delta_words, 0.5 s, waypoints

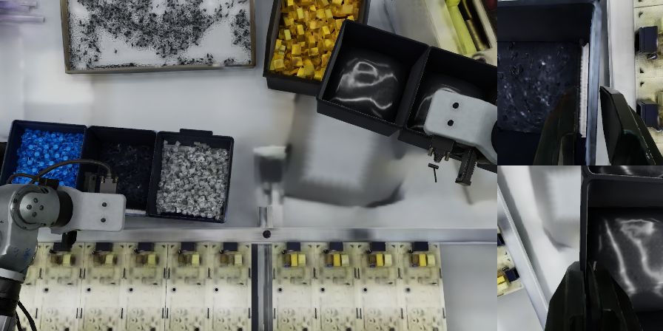R 243 649 193, -32 92 21, 35 -9 93, 3. L -214 784 126, 45 89 9, -7 14 -99, 16. Camera 886, -1 97 25, 100 1 0

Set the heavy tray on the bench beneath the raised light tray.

R right 1 tipaway 0 close 3 L left 1 down 3 near 1 cw 1 close 16
